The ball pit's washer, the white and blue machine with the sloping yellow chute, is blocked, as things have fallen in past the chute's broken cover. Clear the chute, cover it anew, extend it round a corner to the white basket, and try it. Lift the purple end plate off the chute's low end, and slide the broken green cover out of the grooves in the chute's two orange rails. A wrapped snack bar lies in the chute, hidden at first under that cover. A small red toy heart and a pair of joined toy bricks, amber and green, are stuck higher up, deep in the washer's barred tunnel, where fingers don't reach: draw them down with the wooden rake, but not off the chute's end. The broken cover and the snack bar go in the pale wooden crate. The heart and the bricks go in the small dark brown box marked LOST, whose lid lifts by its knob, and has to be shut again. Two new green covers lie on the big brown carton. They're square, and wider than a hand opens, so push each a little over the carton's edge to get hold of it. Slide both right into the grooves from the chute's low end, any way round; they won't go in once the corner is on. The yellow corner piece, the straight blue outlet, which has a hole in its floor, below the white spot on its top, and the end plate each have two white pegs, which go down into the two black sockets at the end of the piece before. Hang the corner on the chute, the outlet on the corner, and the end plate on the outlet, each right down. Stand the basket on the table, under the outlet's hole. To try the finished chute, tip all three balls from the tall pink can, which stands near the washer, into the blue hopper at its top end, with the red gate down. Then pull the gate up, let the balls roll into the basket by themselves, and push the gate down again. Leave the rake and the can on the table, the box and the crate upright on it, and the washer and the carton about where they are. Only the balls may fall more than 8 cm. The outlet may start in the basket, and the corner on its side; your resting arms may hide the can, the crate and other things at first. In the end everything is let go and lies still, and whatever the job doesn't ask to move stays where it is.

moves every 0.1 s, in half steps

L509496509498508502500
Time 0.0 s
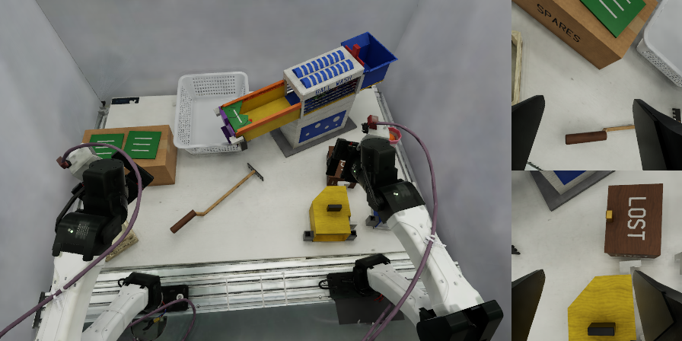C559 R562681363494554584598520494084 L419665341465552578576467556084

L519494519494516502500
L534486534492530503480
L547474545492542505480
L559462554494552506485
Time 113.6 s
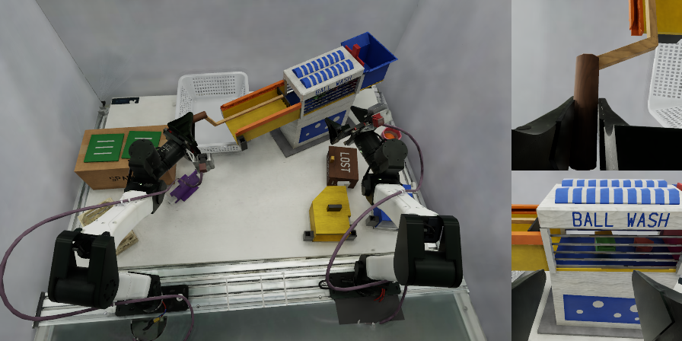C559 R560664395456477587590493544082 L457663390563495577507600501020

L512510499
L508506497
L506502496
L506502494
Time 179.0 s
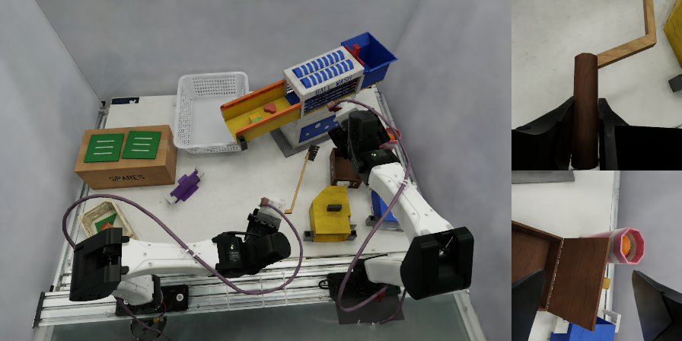C559 R581683387527550583579440510082 L508703328527548583594506466020

L527512516515474485490
L523518515513478489490
L519522513512482495490
L515520513510484497490
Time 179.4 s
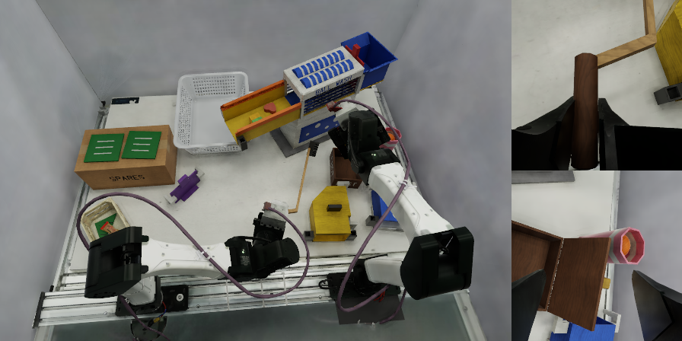C559 R581683387527550583579440510082 L512707328525544586596500472020

L509512513510484499490
L505510512510486501490
L501512512510488503490
L497518514510488505490
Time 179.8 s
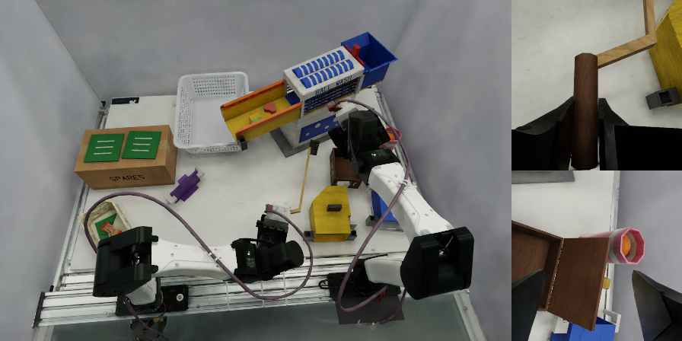C559 R581683387527550583579440510082 L515708328524543587597496475020

L497522514510488505490
L493520512510490507490
L491514511509490509490
L487510511509492509490
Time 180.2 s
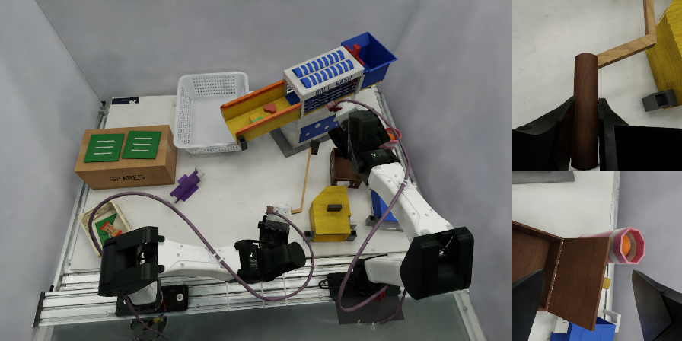C559 R581683387527550583579440510082 L516709328524542588597495476020

L485510511509492511490
L485512511507492510490
L483514511507492512490
L483514511507492512490
L483514511507492512490
L483514511507492512490
L483514511507492512490
L483514511507492514490
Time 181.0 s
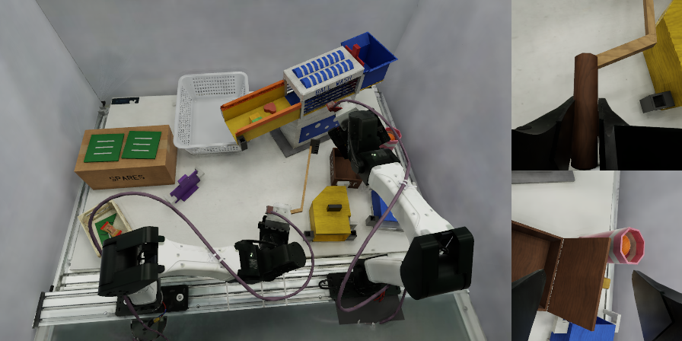C559 R581683387527550583579440510082 L517709328524541588597493476020

L483514511507492514490
L483512509507494512490
L485506509505494510490
L486504507505494510490
